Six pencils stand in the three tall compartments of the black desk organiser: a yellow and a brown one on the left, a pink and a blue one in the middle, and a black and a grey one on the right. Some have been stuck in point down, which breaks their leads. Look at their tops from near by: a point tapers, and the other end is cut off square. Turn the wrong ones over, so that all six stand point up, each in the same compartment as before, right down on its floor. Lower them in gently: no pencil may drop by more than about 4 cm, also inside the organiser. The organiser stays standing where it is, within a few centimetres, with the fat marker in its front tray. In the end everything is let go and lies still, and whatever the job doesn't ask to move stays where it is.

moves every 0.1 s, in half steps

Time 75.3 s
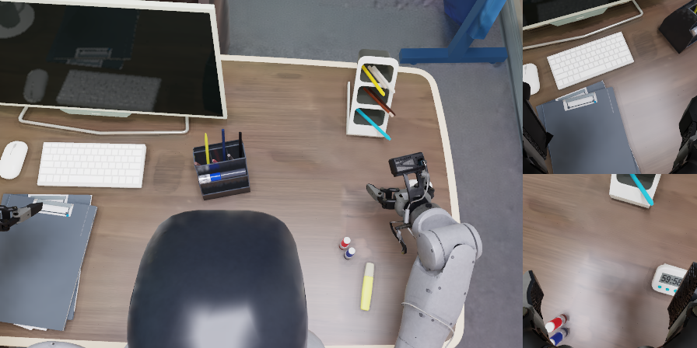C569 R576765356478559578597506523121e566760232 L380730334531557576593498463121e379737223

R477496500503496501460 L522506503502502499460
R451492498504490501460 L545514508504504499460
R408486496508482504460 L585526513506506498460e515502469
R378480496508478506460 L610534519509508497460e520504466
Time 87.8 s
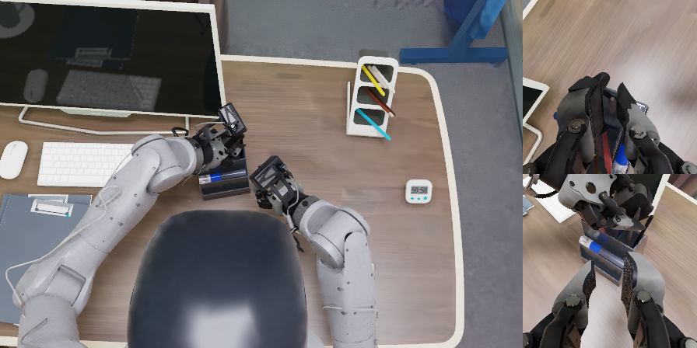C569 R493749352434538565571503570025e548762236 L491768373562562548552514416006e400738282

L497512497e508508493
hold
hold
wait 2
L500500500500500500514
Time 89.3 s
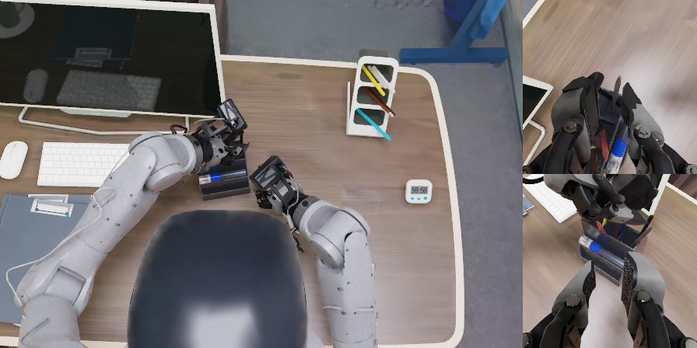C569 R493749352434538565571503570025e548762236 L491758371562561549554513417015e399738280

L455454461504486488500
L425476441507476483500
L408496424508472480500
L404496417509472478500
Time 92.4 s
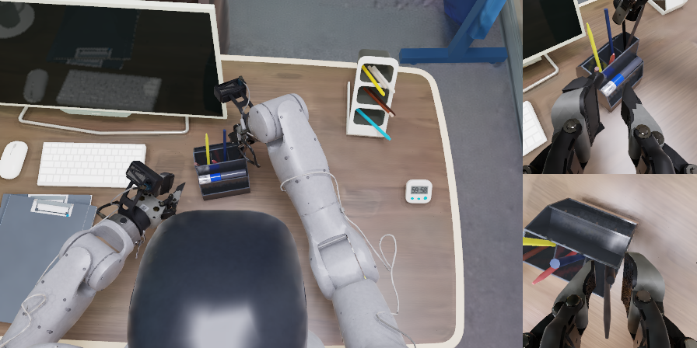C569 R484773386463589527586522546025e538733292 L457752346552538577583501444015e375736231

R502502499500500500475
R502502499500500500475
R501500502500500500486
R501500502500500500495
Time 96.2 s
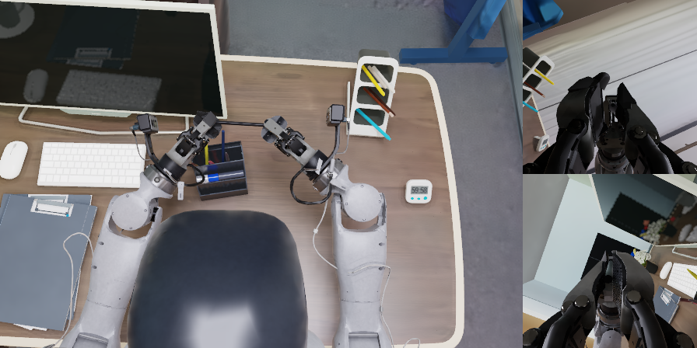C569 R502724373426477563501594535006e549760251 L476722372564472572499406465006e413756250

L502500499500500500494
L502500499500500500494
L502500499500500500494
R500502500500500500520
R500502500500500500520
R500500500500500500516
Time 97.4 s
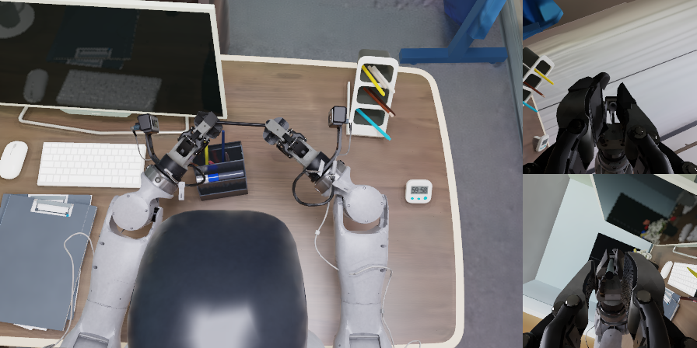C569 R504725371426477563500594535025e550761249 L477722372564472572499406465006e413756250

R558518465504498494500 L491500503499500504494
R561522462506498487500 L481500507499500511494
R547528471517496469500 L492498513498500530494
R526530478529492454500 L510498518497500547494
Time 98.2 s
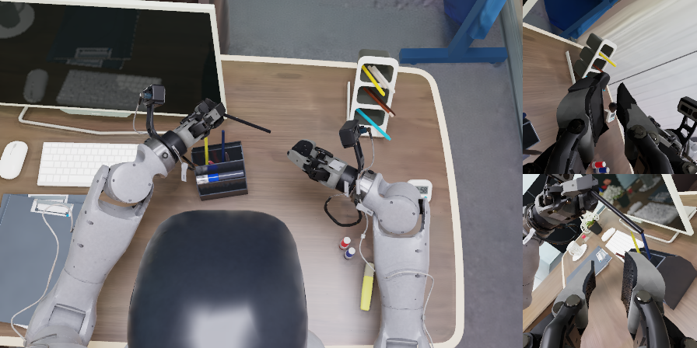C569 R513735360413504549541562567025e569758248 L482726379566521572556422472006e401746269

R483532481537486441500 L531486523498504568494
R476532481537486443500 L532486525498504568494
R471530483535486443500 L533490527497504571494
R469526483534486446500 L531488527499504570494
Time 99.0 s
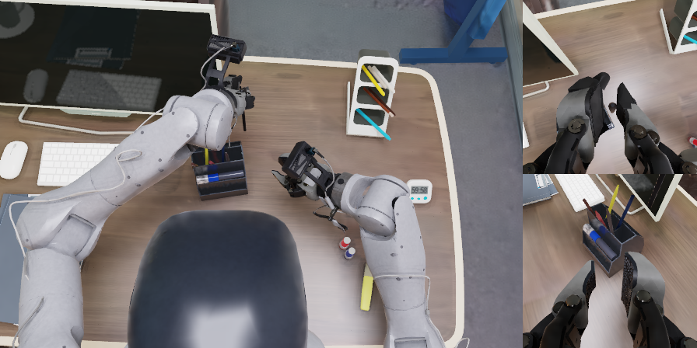C569 R504744354420537546551503586025e574755250 L492728388521571567596498472006e410710306

L505554502498500530494
L498572494498500513494
L490578491
L490574489
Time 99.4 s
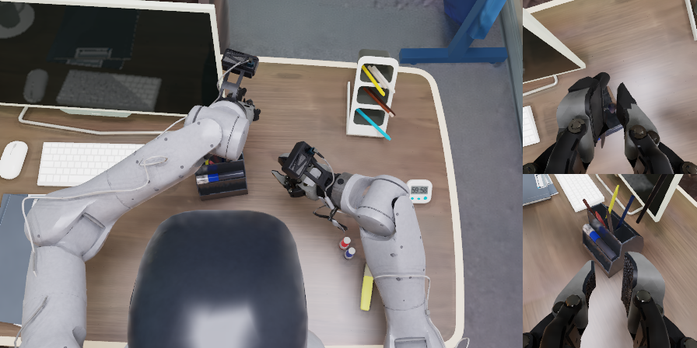C569 R503744354420537546551503586025e574755250 L492740387514573567596507472006e413710306

Re513494502 L494540494
Re513494502 L494518496
hold
hold
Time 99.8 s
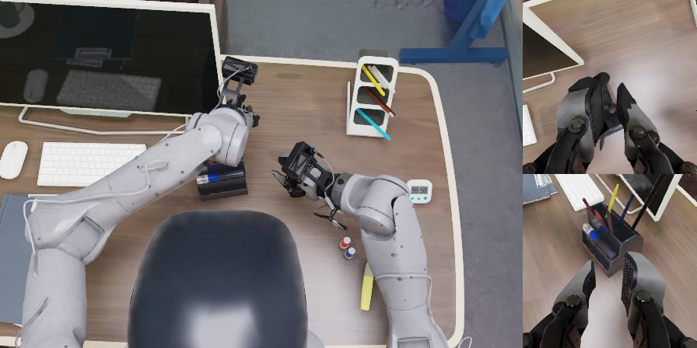C569 R504744354420538546551503586025e576755250 L492744386514574566596507472006e412713305

hold
hold
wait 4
L499514498
L496530495498498501494
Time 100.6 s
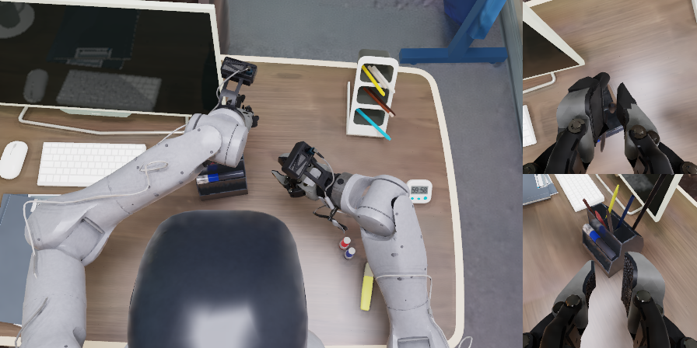C569 R504744354420538546551503586025e576754250 L491746387513573567596507473006e412714304

L494546489
L494552489
L493564486
L492572484
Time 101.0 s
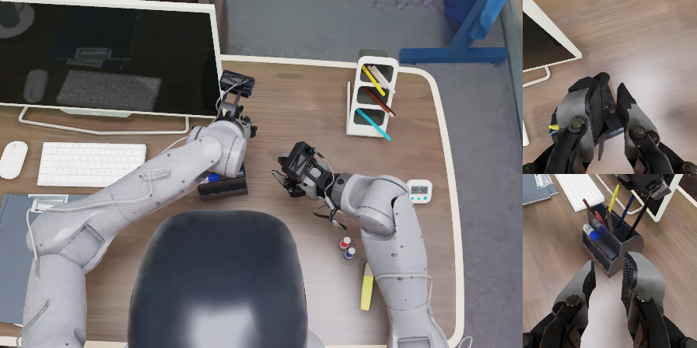C569 R504744354420538546551503586025e576754250 L490756385513574567596507473006e411719301

L492570484e500550470
L493562486e503548472
L498548488
L499540490
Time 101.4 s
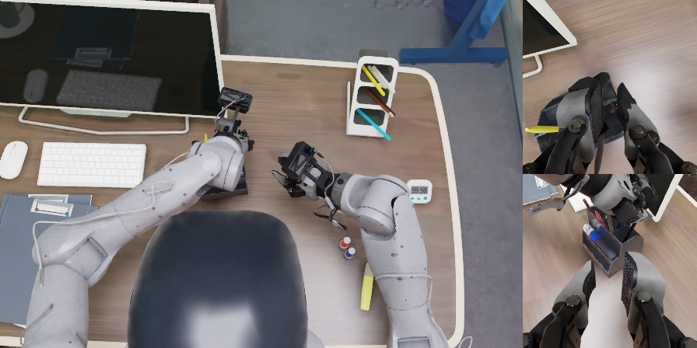C569 R504744354420538546551503586025e576754250 L488767382512574566596508473006e411726297

L501520496
L501508497
hold
hold
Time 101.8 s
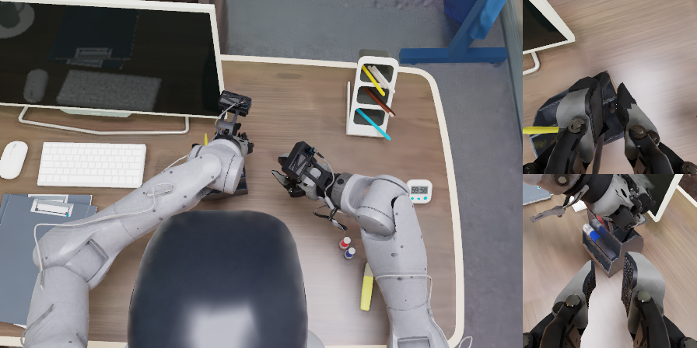C569 R504744354420538546551503586025e576754250 L488769382512574566596507474006e411728296

L502500499500500500514
L502500499500500500510
L500498500500500500508
L500500500
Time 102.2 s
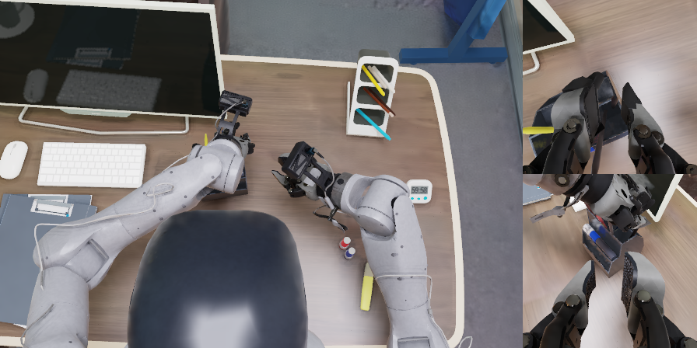C569 R504744354420538546551503586025e576754250 L488769382512574566596507473015e411727296

hold
hold
L504474505
L506448511
L501424510504504499500
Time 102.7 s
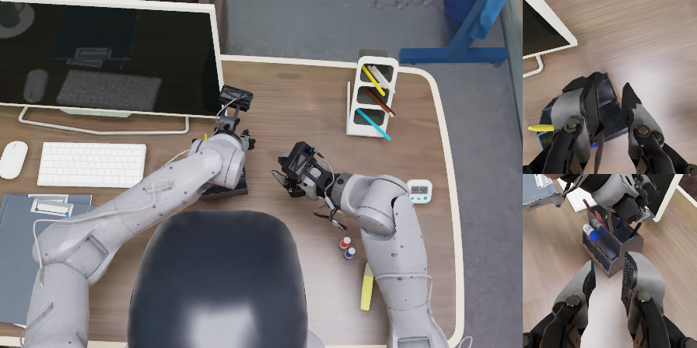C569 R504744354420538546551503586025e576754250 L489763383513574566596508473015e410725297

L496418506503506497500
L461440480508512493500e441506476
L436458456515520488500e401528441
R484506501499506496500e497502499 L409480432514524487500
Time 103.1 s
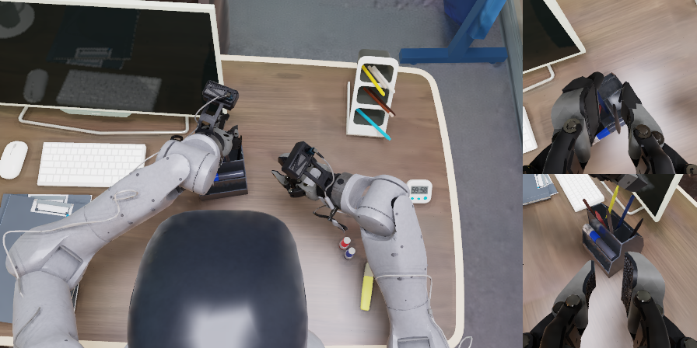C569 R503744355420538547552503585025e575755250 L482751377525568569592504462015e397725291

R469514502500512494500e481508494 L402478424516526486500
R437524501501520491500 L395478422516526486500
R414534502499530490500 L396480420516528486500
R393534497499532490500 L392484421516528486500
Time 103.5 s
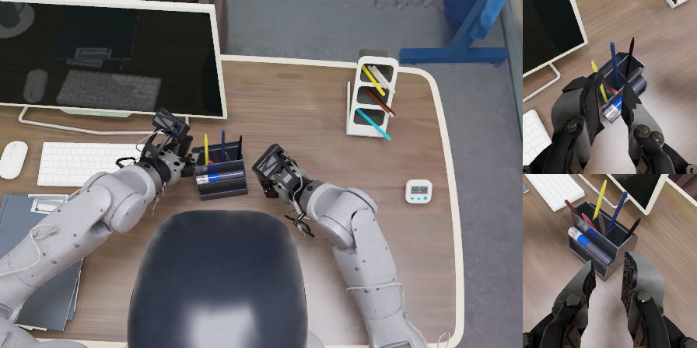C569 R495749357433544560565498576025e568758248 L466746363545556569583501445015e372723270

R389534496499532490500 L392490419517526488500e395390354
R384536496498532488500 L392496421516524490500e416342381
R385540498498532488500 L397500422514526491500
R387536497498530488500 L417506438509520495500
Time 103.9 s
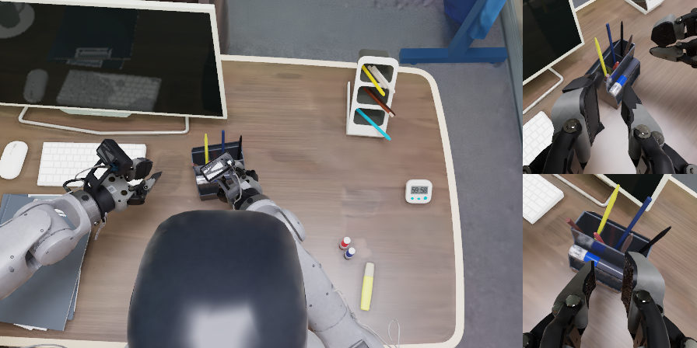C569 R475758359459550576584489552025e546761248 L445740346566538565570501428015e355690246

R394534499498530488500 L434512451506516498500e510340509
R415524498497522492500 L465514472501508502500
R434518498498514494500 L484514491
R468508500499506496500 L499504498
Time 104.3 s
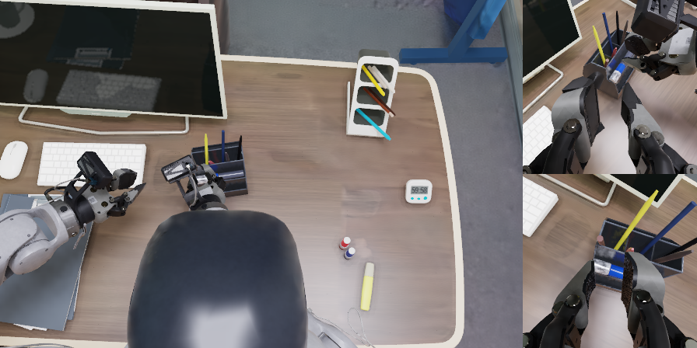C569 R462763360474553581591484539025e532759251 L439741341569537562566502425015e356672247

R484504497
hold
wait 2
R495512517499504503500
R490522531496508506500
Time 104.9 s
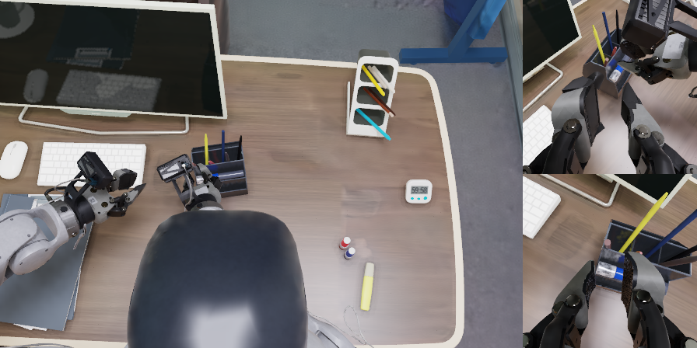C569 R460765362475553581591485538025e530758252 L439741341569537562566502425015e356672247

R488526538496508506500
R486524539498506505500e490486537
R487522536e499486540
R489516536
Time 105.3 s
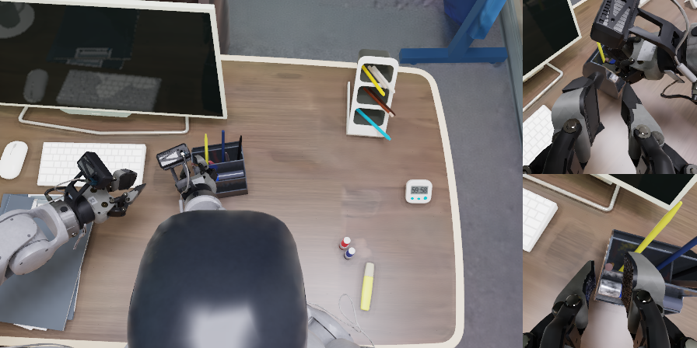C569 R458770369476554581593489535025e527756257 L439741341569537562566502425015e356672247

R496510518
R498502507
hold
hold
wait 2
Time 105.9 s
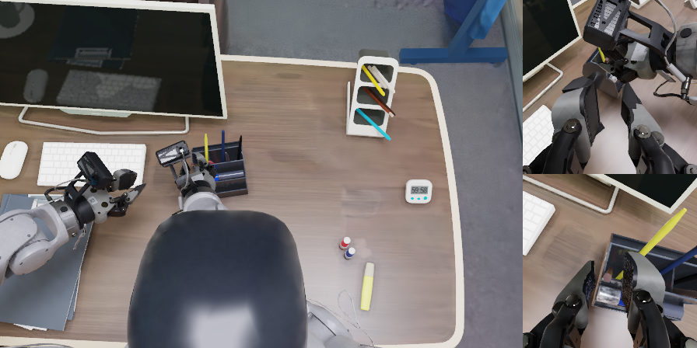C569 R457771371476554581593489535025e527755259 L439741341569537562566502425015e356672247

R500500500500500500475
R500502500500500500475
R500502500500500500486
R500502500498500501495e507498508
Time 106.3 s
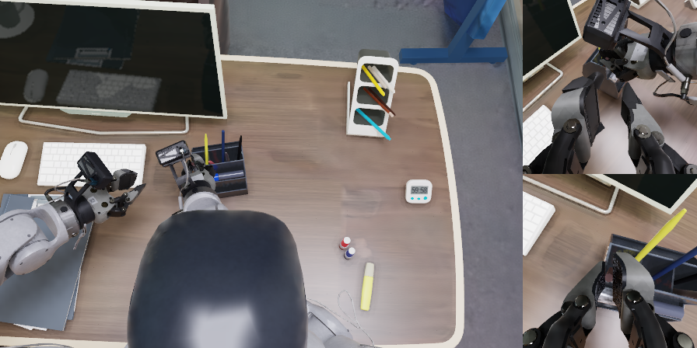C569 R457771371476554581593489535006e527755259 L439741341569537562566502425015e356672247

R500500500498500501495e507498508
R502500499501500497495
hold
hold
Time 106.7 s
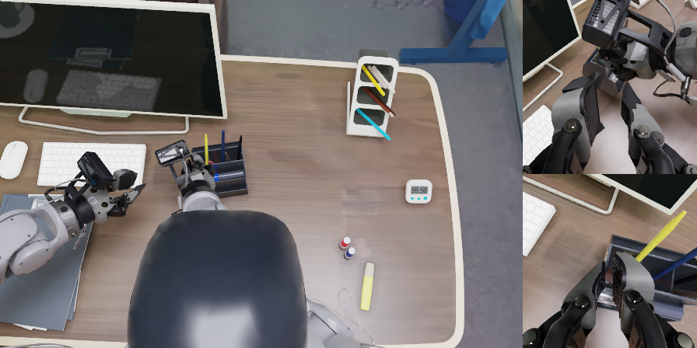C569 R457770371476554581593489535006e527755260 L439741341569537562566502425015e356672247

hold
hold
hold
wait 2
R501476497 L500500500500500500516
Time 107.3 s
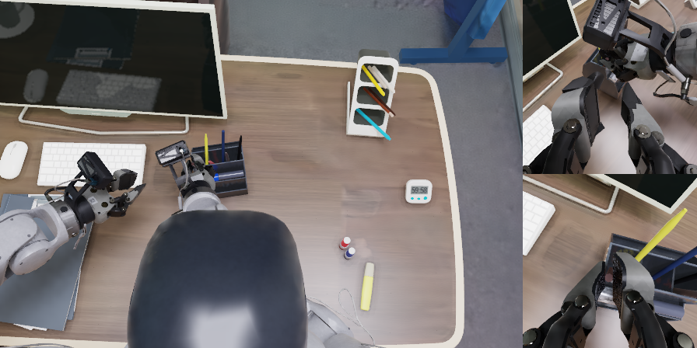C569 R457771370477554581593489535006e527755260 L439741341569537562566502425018e356673247

R502452495 L500500500500500500516
R502416495 L502498506495500493511
R504398492 L503496509492500488500
R504384492e506482542 L505488521486500479500
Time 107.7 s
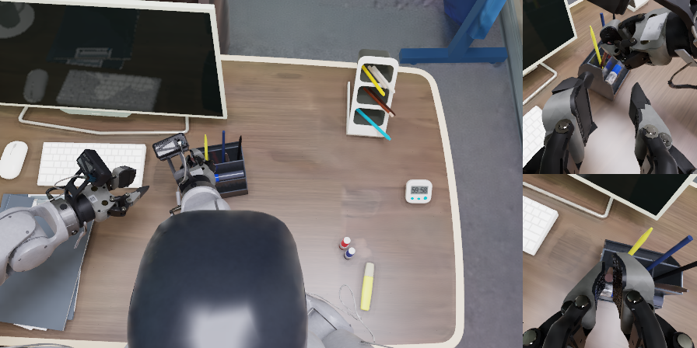C569 R459756368477556580593489535006e527753263 L440741342572536559565494424031e355678247

R503384490503500503495e506478547 L512484528482500472500
R512384498503498516495 L512478536480500467500
R520386504504496530495 L514474540478500461500
R537398508502494544495 L514470546479498458500
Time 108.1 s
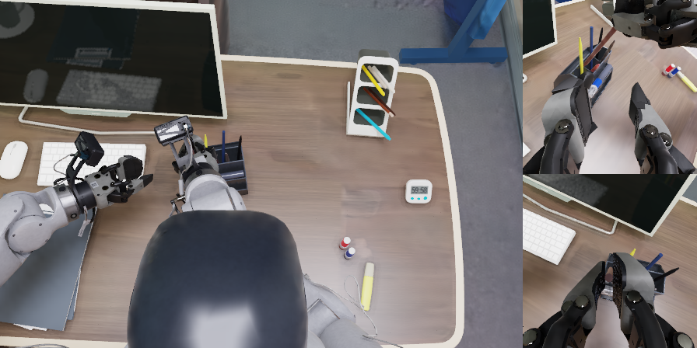C569 R461734367466551579593503538006e529751268 L443738348580528553559466427031e356698246

R546414510501494551495 L516472545479500458500
R558450514499494558495e538524470 L520476540477502459500
R560476515498492562495e541530454 L523476541475500460500
R572498519496494563495 L528476539476502462500
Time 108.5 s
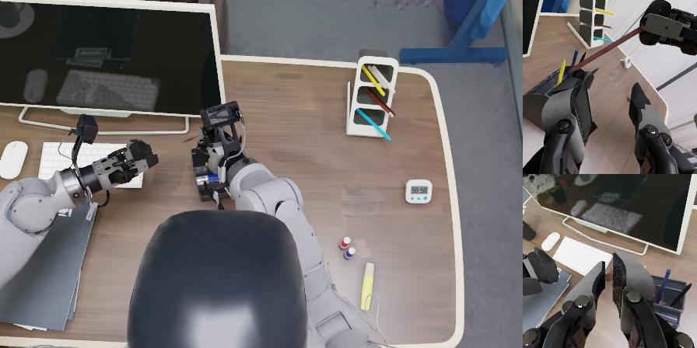C569 R470723369442531575580540545006e534756262 L447733355587513548545438436031e362715251

R570502518496494563495 L530478536476502462500
R568506519494494563495 L533480535476502462500
R568506519494494563495 L537482534477502464500e543556532
R566508519494494563495 L543480534477502464500e547556530
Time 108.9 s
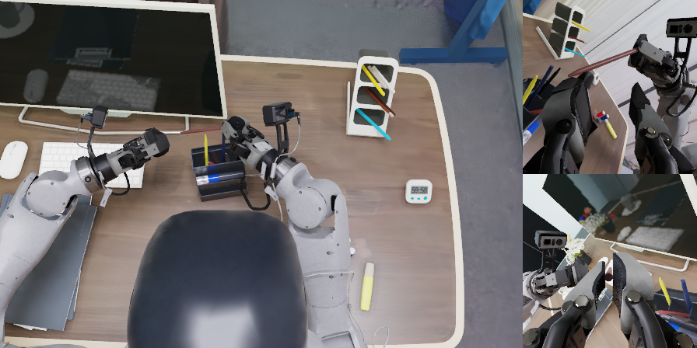C569 R482722372428501569549572550006e535759252 L454730362589498546524418449031e369725258

R564508520494494563495e502506480 L543476534479500463500
R562506519494494561495e505504490 L541478532479500465500
R562508519494494557495 L543484527479502469500
R548508515496496544495 L545486525486502479500
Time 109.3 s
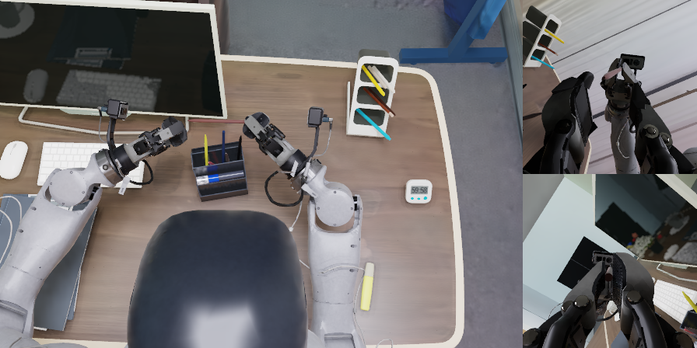C569 R494723374430472565511586549006e535759250 L462726368587484547504408462031e377733263

R532508512496496531495 L546486522494502487500
R515502506497498516495e512502504 L548486522497500492500
R506502506e520504502 L550486521
L546488516
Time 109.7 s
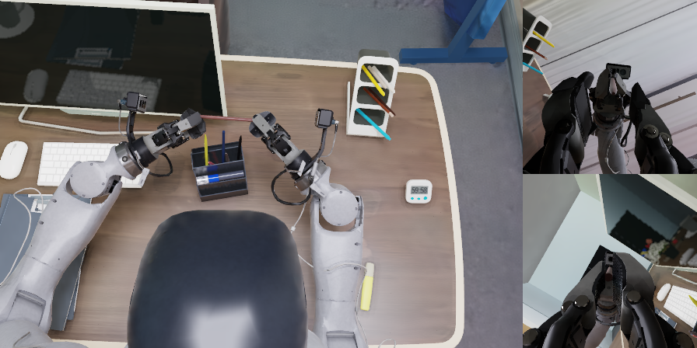C569 R497724376432466565502588548006e536760250 L472724372586482547500407464031e383736268

L537490515
L520494510
L506496504
hold
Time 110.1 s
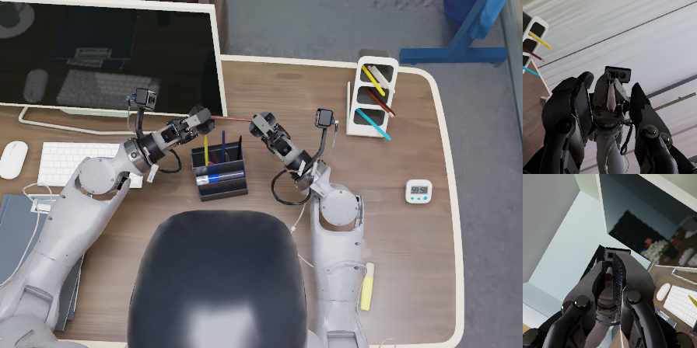C569 R497723376432466565502588548006e536760251 L475723373586481547500407464031e386737270

hold
hold
L499500503500500500469
L501500502500500500469
L501500502500500500480
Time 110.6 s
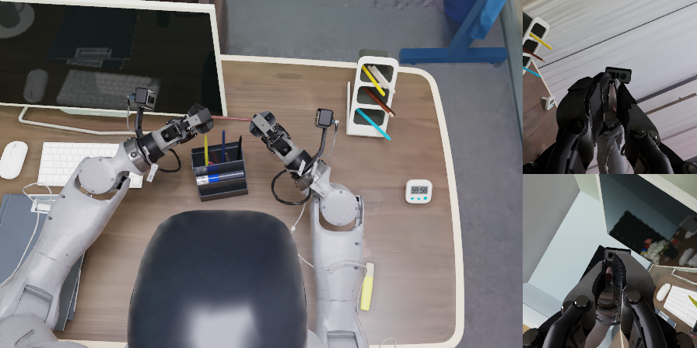C569 R497723376432466565502588548006e536760251 L475723373586481547500407464007e386737271

L502500499500500500494
L502500499500500500494
L500500500500500500494
R500500500502500499520
R500500500502500499520
R500500500500500500516
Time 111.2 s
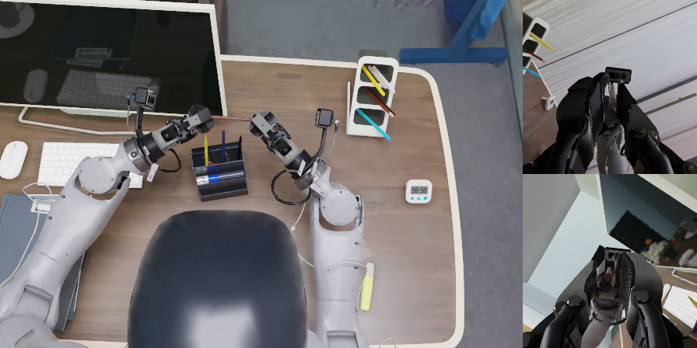C569 R497723376432466565502588548023e536760251 L475723373586481547500407464007e386737271

hold
hold
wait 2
R522506484
R541514471
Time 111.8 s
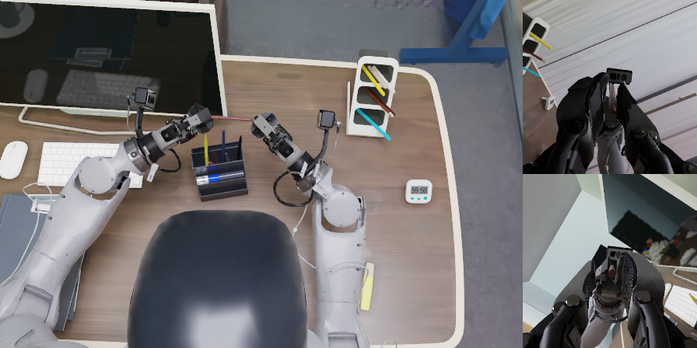C569 R499723374432465565501587549025e538760249 L475723373586481547500407464007e385736271

R555528464502502493500 L487500500500500506494
R556532459504500486500 L475500500502500512494
R538538463508500468500 L476500498507502533494
R517542469514502449500 L483500495512502553494
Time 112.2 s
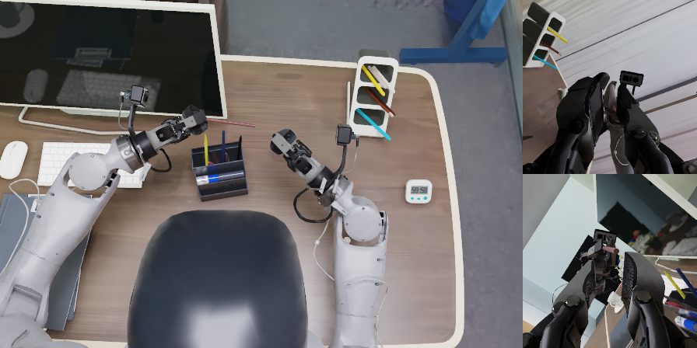C569 R507729367427474563516583553025e545762243 L472725373589496546516409462007e381732271

R502542470519500438500 L486494490516502564494
R497544467520498436500 L489498487516504571494
R489546468519498434500 L488496485517504573494
R481544469519498434500 L487492488519504572494e484448527
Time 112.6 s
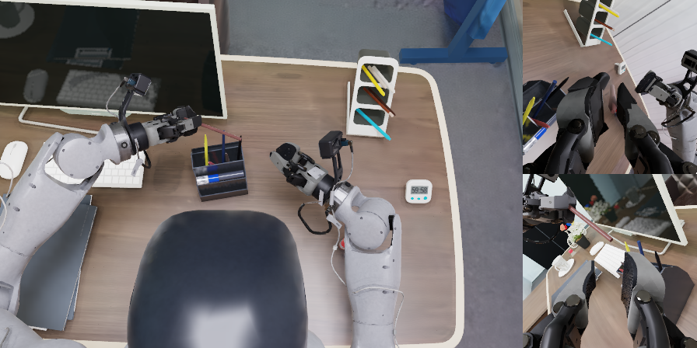C569 R505737361421501562551559563025e555762240 L470728371581536546557432453006e373719275

R470542468520498436500 L487494488518506570494e495454534
R464542470520498436500 L490492489518506570494
R458538470519498438500 L488492489517504573494
R458536470518498441500 L490492489516504571494
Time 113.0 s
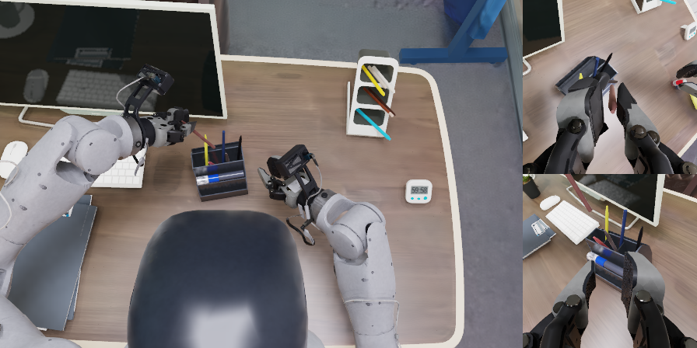C569 R498746355429528564570520569025e559761238 L466730368554568550581475447006e374710283

R464528474512496456500 L495502491515504561494
R472520480508496470500 L497516492513504555494
R489508491506498485500 L499548496508504535494
R494500496 L502570499503504516494
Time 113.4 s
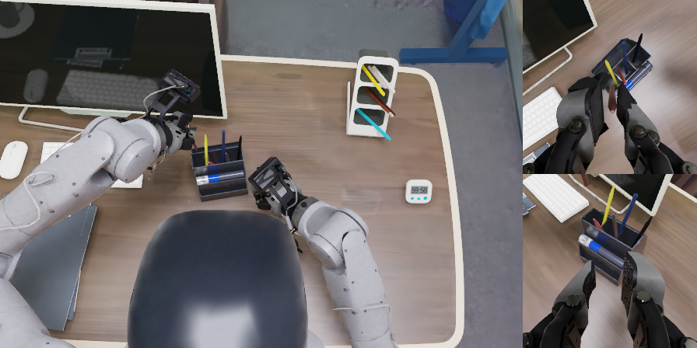C569 R493749352434538565571503571025e560761238 L465736368531577555583506444006e378704289

L497580499500500506494
L498572501
L498540501
L497516499
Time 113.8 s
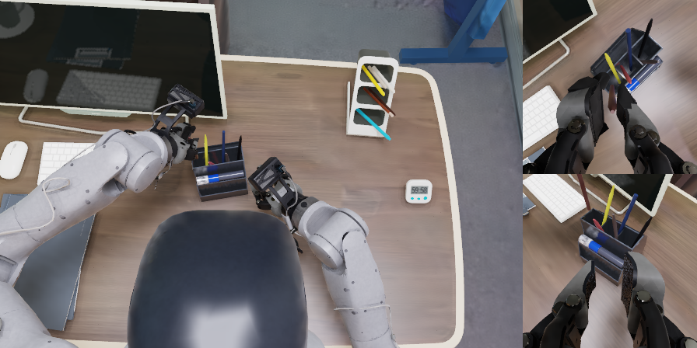C569 R493749352434538565571503571025e560761238 L464747368530578555583508444006e378708288

hold
hold
L499516509
L499530515
L499548511
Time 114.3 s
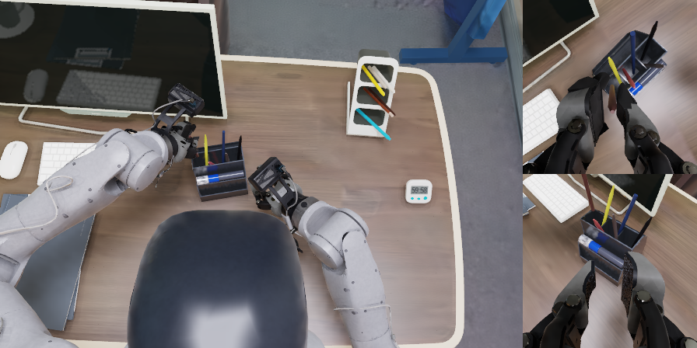C569 R493749352434538565571503571025e560761238 L464750370530578556583508444006e378709288

L500558506
L499574503
L499586503
L497584499
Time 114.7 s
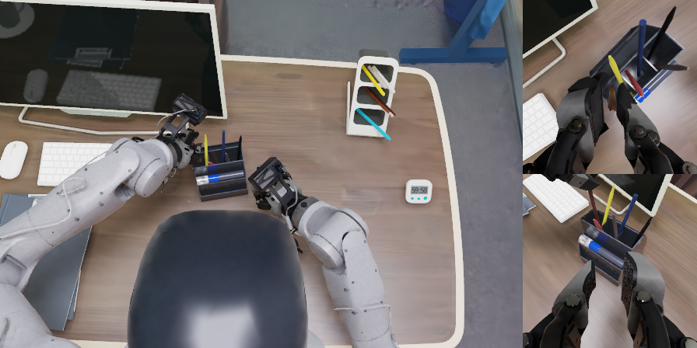C569 R493749352434538565571503571025e560761238 L464764372530577556583508444006e379714286

L499574498
L500558500e512530492
L500548500e512528492
L500526500
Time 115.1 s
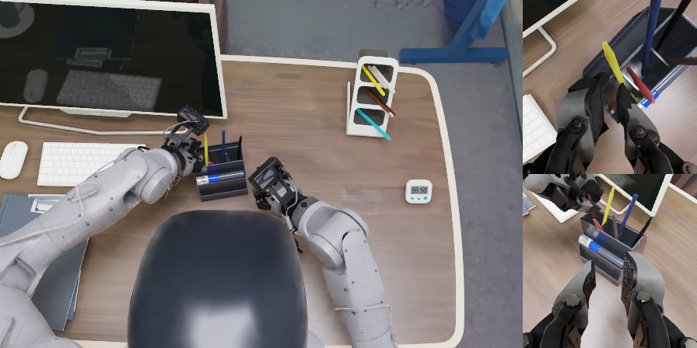C569 R493749352434538565571503571025e560761238 L464775372530578555582508444006e381719285

L500508500
hold
hold
L501498502500500500514
L501498502498500501510
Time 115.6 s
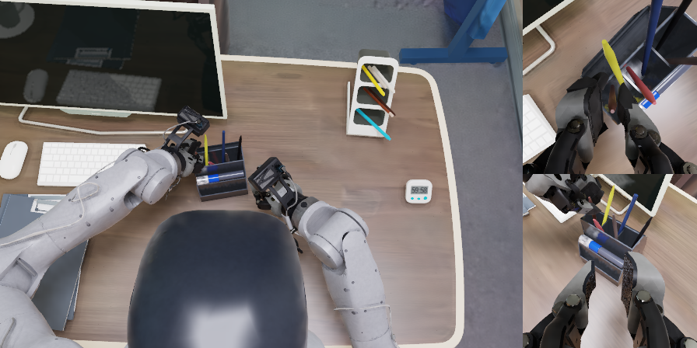C569 R493749352434538565571503571025e560761238 L464776372530578555582508444012e381719285

L500498500500500500507
hold
hold
hold
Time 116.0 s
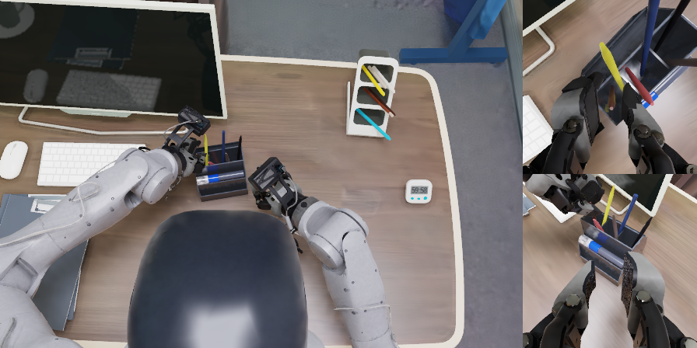C569 R493749352434538565571503571025e560761238 L464775372530578555582508444016e381719285

L497478499
L499452496
L501416497
L502398495
